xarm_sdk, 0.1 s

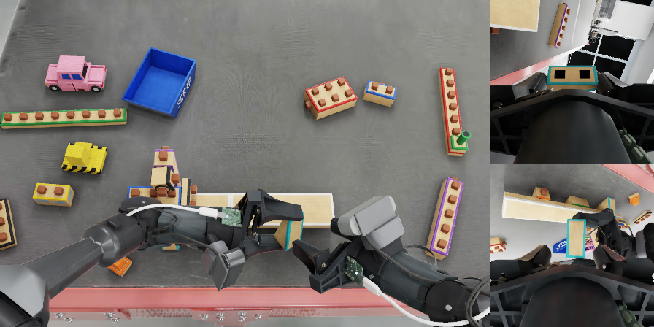R 210 -146 185, 57 55 -61, -51 82 26, 56. L 239 -100 152, 1 -98 -21, 21 -20 96, 63. Camera -6 -4 840, 46 -5 -88, -4 -100 3
right.set_servo_cartesian([210.3, -146.1, 185.1, 157.1, 48.6, -165.7])
right.set_gripper_position(550)
left.set_servo_cartesian([239.1, -99.6, 151.8, 102.3, 11.4, 3.2])
left.set_gripper_position(624)

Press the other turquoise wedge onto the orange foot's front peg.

right.set_servo_cartesian([211.5, -142.5, 184.2, 155.7, 48.0, -166.7])
right.set_gripper_position(548)
left.set_servo_cartesian([245.7, -102.3, 150.6, 100.5, 14.9, 4.3])
left.set_gripper_position(218)
